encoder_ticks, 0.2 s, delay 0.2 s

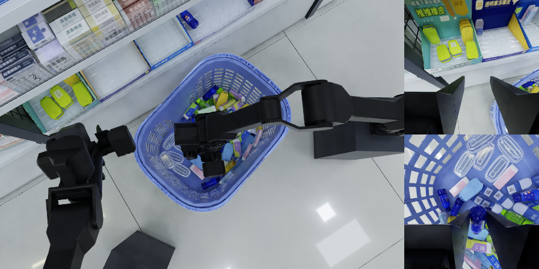R joints 4 152 90 -21 -10 -5, 190 26 114, -10 18 -98, 91 -39 -16, 21. L joints 31 81 36 1 -9 -9, 344 244 385, 72 -16 -67, -22 -97 0, 38. Camera 121 85 1058, 13 -8 -99, -53 -85 0
2096,3777,3066,1804,1933,1994,21,2398,2964,2460,2064,1942,1950,38

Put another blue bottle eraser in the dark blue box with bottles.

2045,3646,2907,1939,1925,2036,16,2370,3001,2459,2091,1979,2112,50
